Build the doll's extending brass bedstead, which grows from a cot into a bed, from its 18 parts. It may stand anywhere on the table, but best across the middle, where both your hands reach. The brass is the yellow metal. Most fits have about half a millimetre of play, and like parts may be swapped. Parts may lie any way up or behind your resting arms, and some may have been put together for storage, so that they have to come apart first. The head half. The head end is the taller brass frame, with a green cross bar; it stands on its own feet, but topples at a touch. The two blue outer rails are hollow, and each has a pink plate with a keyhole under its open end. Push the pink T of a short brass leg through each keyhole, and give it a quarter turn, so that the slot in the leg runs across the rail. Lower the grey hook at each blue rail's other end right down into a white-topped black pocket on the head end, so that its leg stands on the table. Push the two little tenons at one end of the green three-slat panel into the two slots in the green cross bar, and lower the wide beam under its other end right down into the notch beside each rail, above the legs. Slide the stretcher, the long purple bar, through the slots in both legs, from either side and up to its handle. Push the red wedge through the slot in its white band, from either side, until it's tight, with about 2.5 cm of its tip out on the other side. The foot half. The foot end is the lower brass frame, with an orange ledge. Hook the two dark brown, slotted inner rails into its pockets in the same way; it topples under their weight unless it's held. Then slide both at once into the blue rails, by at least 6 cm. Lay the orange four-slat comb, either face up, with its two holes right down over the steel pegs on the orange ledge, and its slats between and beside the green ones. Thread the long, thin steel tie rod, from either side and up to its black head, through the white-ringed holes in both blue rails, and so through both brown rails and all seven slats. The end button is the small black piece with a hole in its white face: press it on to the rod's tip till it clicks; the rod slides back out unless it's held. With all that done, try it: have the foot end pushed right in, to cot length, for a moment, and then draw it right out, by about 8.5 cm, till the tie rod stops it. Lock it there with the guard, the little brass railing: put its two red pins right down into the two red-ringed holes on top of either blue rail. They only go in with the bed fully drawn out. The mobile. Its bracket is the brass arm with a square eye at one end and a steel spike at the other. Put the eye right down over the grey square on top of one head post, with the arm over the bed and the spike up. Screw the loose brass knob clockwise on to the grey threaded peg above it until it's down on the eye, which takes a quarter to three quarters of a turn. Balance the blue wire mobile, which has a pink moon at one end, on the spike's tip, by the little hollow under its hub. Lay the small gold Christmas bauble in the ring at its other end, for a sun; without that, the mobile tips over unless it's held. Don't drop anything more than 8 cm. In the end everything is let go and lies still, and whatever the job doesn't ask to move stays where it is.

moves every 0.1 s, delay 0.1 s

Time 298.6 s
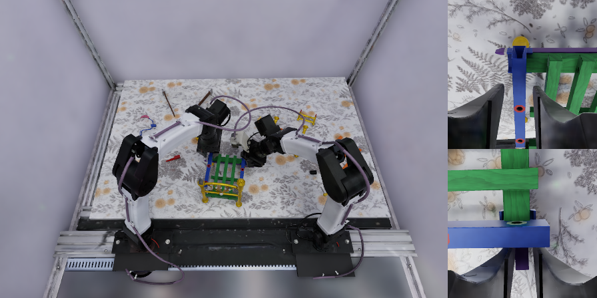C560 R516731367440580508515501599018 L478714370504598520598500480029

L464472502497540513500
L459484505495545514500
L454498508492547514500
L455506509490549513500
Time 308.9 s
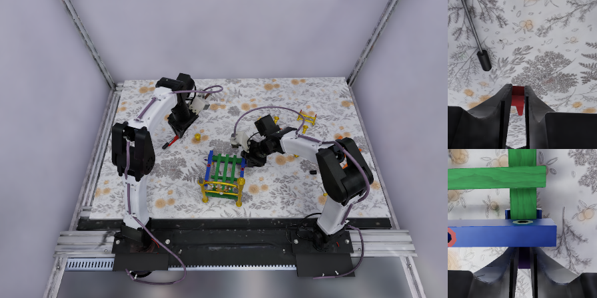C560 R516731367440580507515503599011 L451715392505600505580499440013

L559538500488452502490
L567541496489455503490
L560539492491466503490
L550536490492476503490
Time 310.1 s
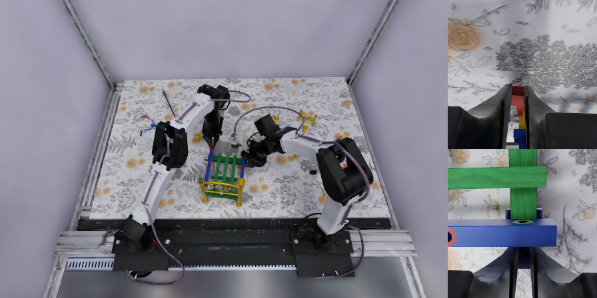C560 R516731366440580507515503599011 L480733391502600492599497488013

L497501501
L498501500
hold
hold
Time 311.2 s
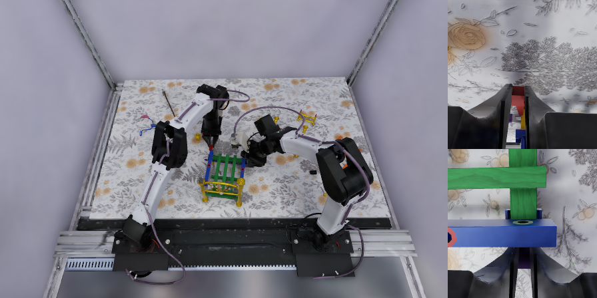C560 R516731367440580507515503599011 L479733391501600492599498490012

L498498500
L498498500
L498498500
L498498500
L498498499
L499498500
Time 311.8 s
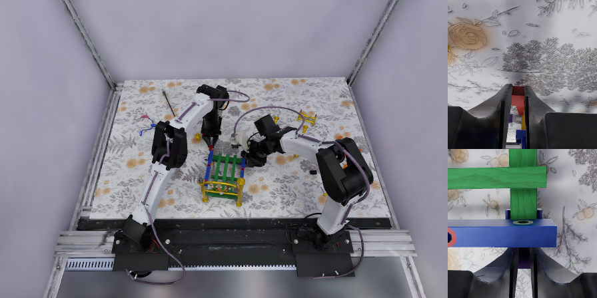C560 R516731367441580507515502599011 L478734391500600491600499490012

L500496501
L502494504503501499490
L502493503503501499490
L502493503
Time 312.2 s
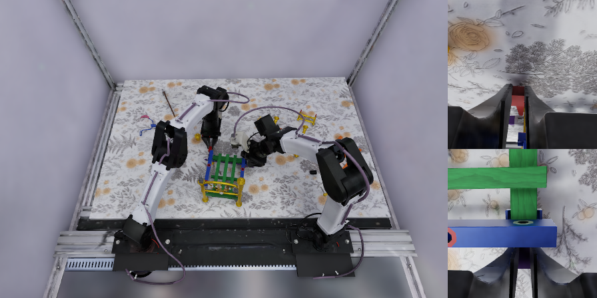C560 R516731367441580507515502599011 L478734390499600491600500491012

L502494502
L502495502
L502497501
hold
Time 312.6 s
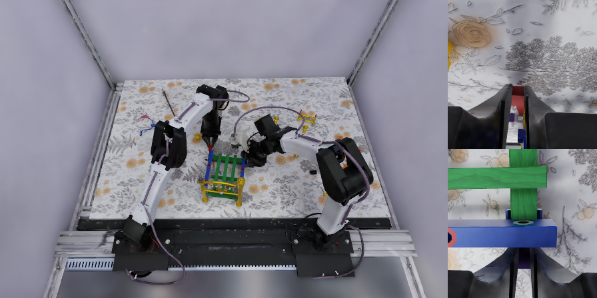C560 R516731367441580507515502599011 L478733391500600493600499491012

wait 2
L500500499
L500500498
L499500496
L499500493
L499500491
L500499491
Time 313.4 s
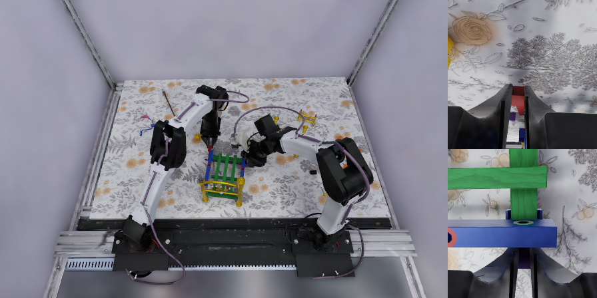C560 R516731367441580507515502599011 L477733389500600492600500491012

L501499494
L501500493
L500501495
L500501495
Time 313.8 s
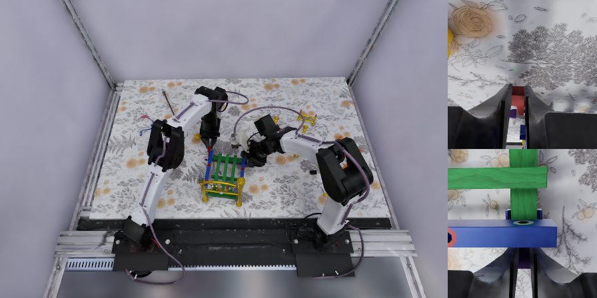C560 R516731367441580507515502599011 L477732389500600494600499490012

L500501495
L500501495
L500501495
L500501496
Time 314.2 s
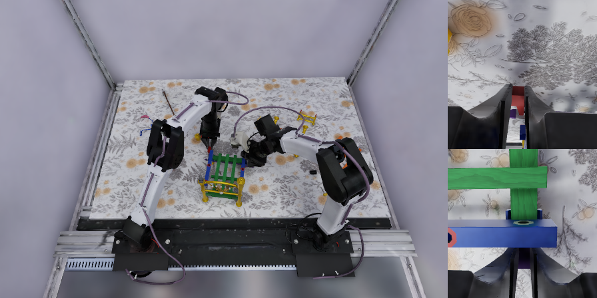C560 R516731367441580507515502599011 L477732388500600494600499490012

L500501497
L500500498
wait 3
L500500498
L500500496
L500500493
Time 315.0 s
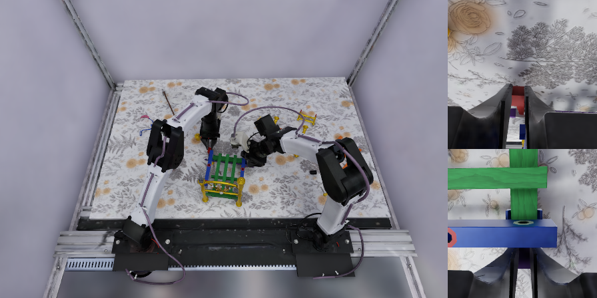C560 R516731367441580507515502599011 L477733387500600493600500491012

L500500490
L500499490
L500499492
L500499496501501499490
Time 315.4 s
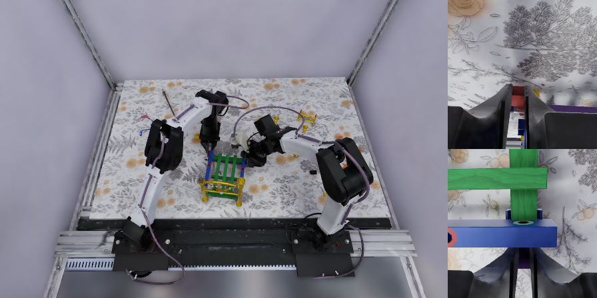C560 R516731367441580507515502599011 L477733383500600492600500491012

L500500496
L500500494
L499500492
L499500494
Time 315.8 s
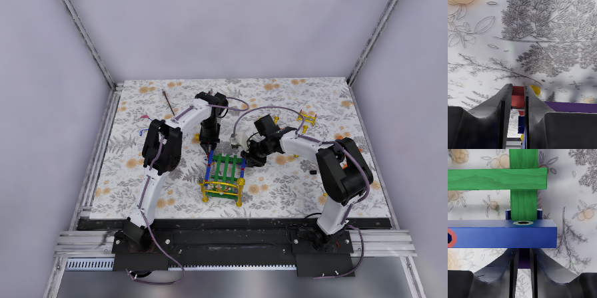C560 R516731367441580507515502599011 L477733381500600492600499490012

L500500496
hold
hold
hold
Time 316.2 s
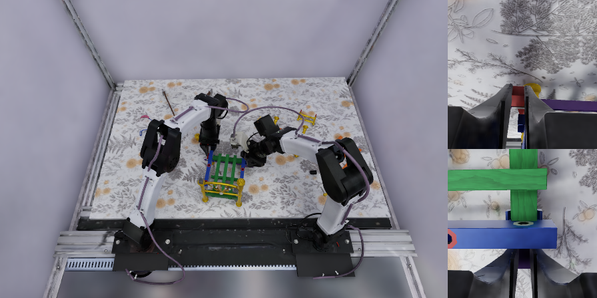C560 R516731367441580507515502599011 L477733380501600493599499490012

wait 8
L499500498
L499500498
L498500497
L498500496
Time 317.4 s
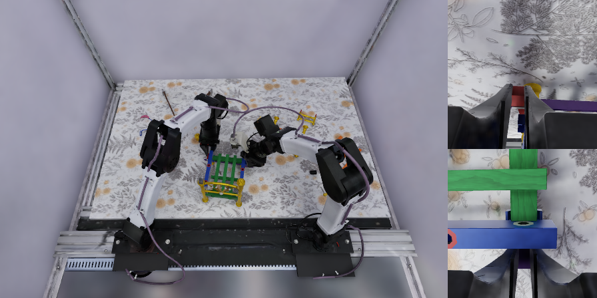C560 R516731366440580507514502599011 L477732380500600493599499490012

L498500496
L499500496
L499500497
L499501497
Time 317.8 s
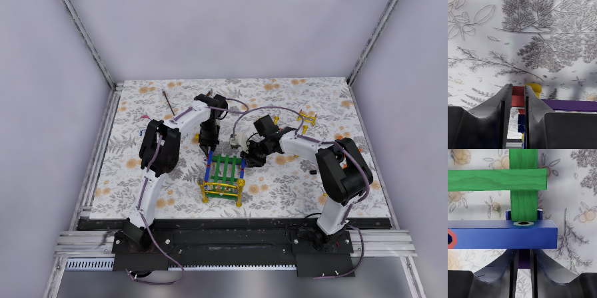C560 R516731366440580507514502599011 L477732380500600494599499490012

L499500497
L499500497
L500500497
L500500497
L499500497
L499500497
L499500498
L499500498
L499500498
L499500498
L500500498
L499500498
L499500498
L499500500
L499500503
L500500504
L500500504
L500500505500500500514
L501500505500500500509
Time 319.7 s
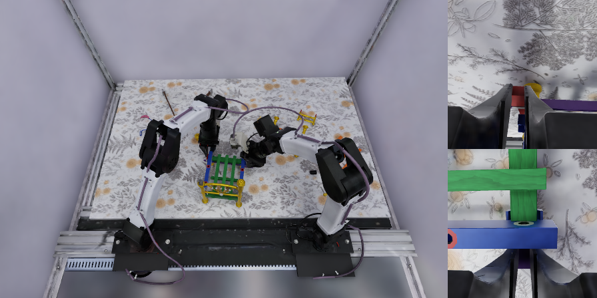C560 R516731366440580506514503599011 L476732379499600493599500490017

L501501505500500500508
R500500502 L502502506
R500500502 L501505506
L501507505
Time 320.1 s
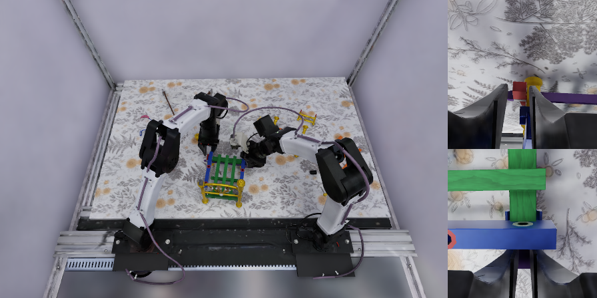C560 R516731366440580506514503599011 L476730379499600492599500490021

L501508505
L501507505
L500503503500501500500
L498499502499501501500
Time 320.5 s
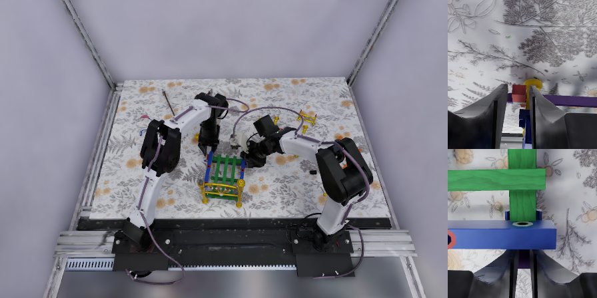C560 R516731366440580506514503599011 L476732379499600491599500490021

R500500501501500501516 L498490506
R499500501501500501516 L498482510
R500500501501500501515 L496475513
R499501496 L491472514502501499500
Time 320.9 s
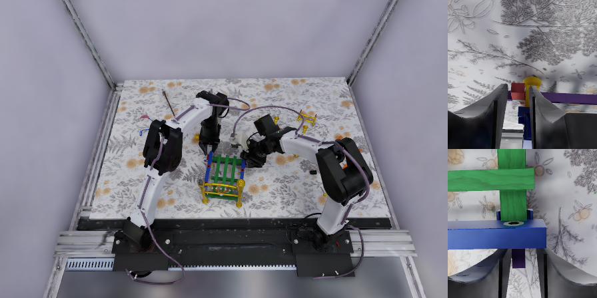C560 R516731368441580509516500599026 L477729381498599490599500488021

R500501492497498500500 L484471510
R502501491497498500500 L479472507
R507496488496497500500 L482472514505498498500
R513490485496496499500 L487470522509496495500
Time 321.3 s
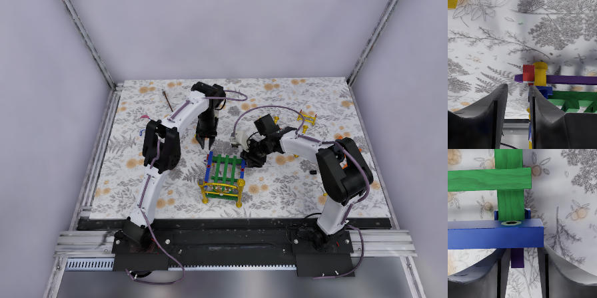C560 R516731368441580509516500599026 L473722383499599489599500489021

R526485485497494500500 L492463544519489487500
R535479486499492500500 L494454565527484480500
R547478489500494502500 L501443582536481472500
R556483491500496502500 L509430594543479467500
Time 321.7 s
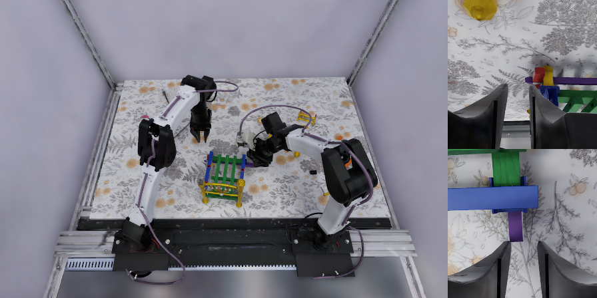C560 R526728369443581509516500599026 L469718393510600498600490500021

R543491487498497503500 L531421593547485462500
R527497481496497502500 L551418587548491460500
R506499477495494503500 L572434566542500461500
R495497478496493504500 L587450547535506463500
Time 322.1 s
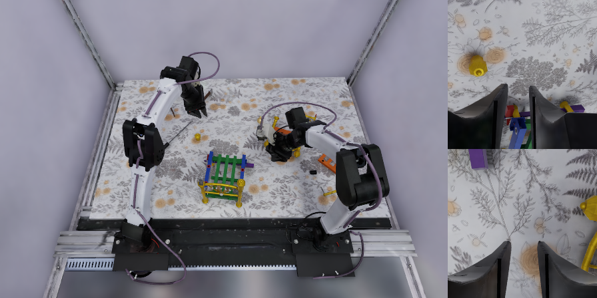C560 R540727371444582513520499598026 L478704416540584536590456503021

R493495481496494504500 L597467524528512467500
R493495481496495504500 L602474508525515470500
R493495481496495504500 L599482494522516473500
R494495482497495504500 L593489486519517475500
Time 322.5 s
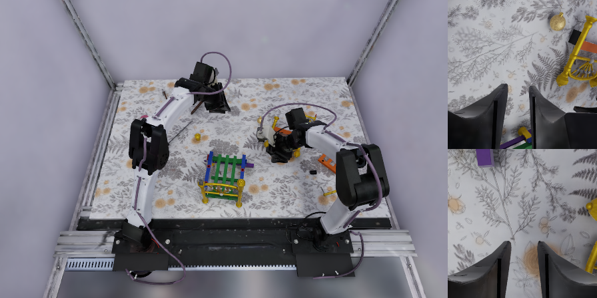C560 R540726370442581511519500598026 L506709413562569537578439485021

R495496484497496503500 L584497479517516477500
R496497488498497502500 L577505476515515479500
R497500494 L559522474510512484500
R498501497 L545535474506510489500
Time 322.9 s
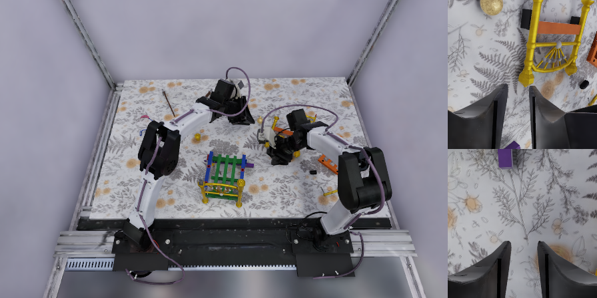C560 R539725367440580508516502599026 L524716403574560530567431471021

R499502499 L527526485505506492500
L516511496506503493500
L510492508507500492500
L508482513509499491500
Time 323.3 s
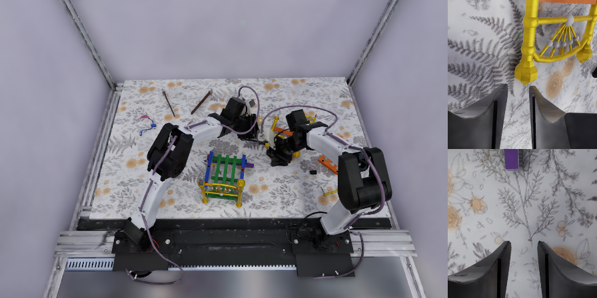C560 R538725366440580507515502599026 L530728395576561522565430470021

L507481512508499492500
L506483511507499493500
L505484510507499493500
L505484510507499493500
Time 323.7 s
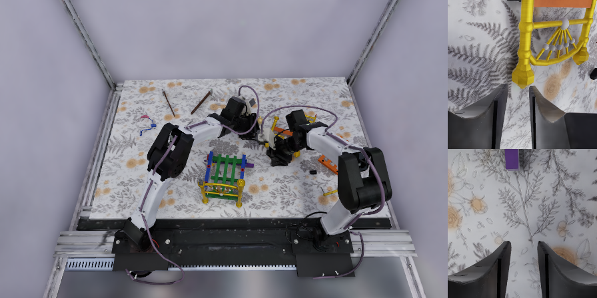C560 R538725366440580507515502599026 L531727396577559524563429468021

L505485509506499494500
L504486508506499495500
L503485508505499496500
L502487506505499497500
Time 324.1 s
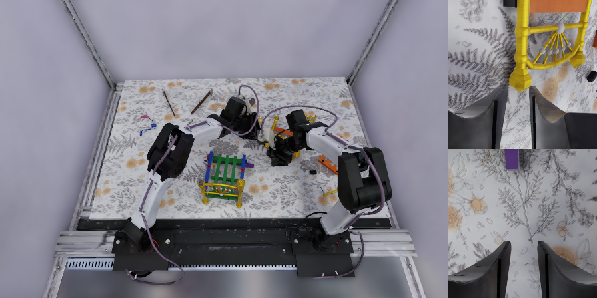C560 R538725366440580507515502599026 L531726397579555526561428467021

L501490504503499498500
L500492502
L500492501
L500492501
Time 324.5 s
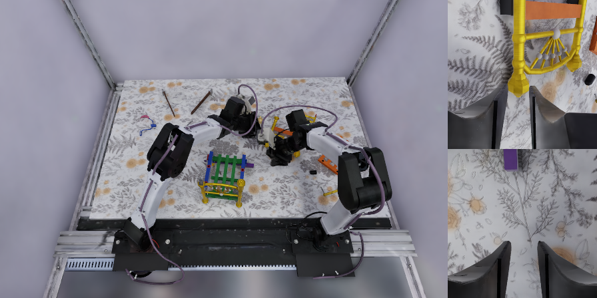C560 R538725366440580508515502599026 L532725398580554527560428466021

L500493501
L500493501
L500496500
hold
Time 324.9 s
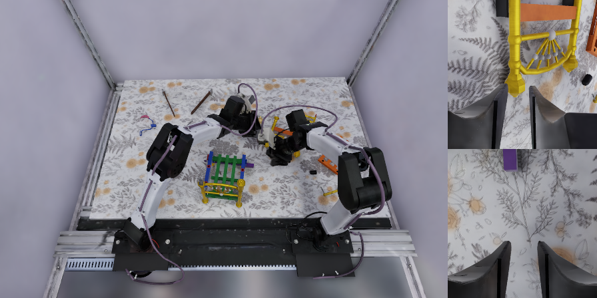C560 R538725366440579508515502599026 L532723398580553527560428465021

hold
L499503500
L499503500
L499503499
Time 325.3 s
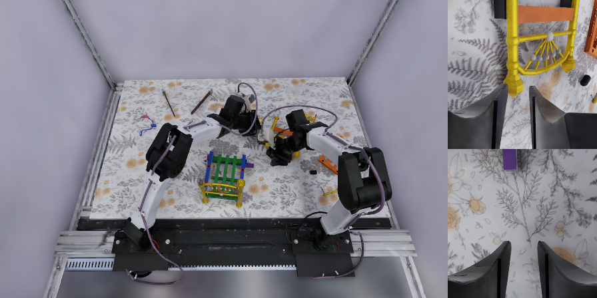C560 R538725366440580508515502599026 L532723398580553528560428465021

L500503499
L500503499
L500502499
L500502499
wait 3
